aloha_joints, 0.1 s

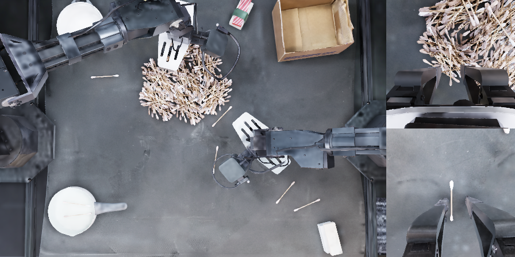R joints 0 8 33 -2 48 -38, 0 -143 17, 1 2 -100, 76 65 2, 22. L joints 29 29 -7 0 68 43, 230 61 52, -1 0 -100, -97 25 1, 28. Camera -9 7 858, 5 1 -100, 0 -100 -1
[0.512, 0.504, -0.123, -0.006, 1.188, 0.746, 0.43, 0.008, 0.131, 0.572, -0.032, 0.832, -0.671, 0.34]

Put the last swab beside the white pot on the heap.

[0.504, 0.381, 0.032, -0.004, 1.165, 0.688, 0.44, 0.008, 0.134, 0.575, -0.032, 0.826, -0.671, 0.00]
